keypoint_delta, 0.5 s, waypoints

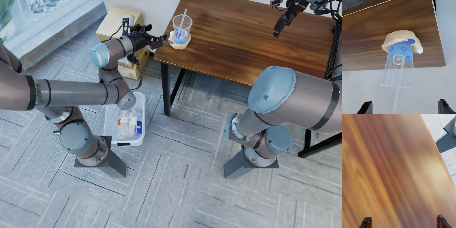R 460 643 692, 0 100 -1, -70 0 -72, 87. L -58 663 711, 68 26 69, -72 5 69, 88. Camera 834, -1 91 42, 100 1 0

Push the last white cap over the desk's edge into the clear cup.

done
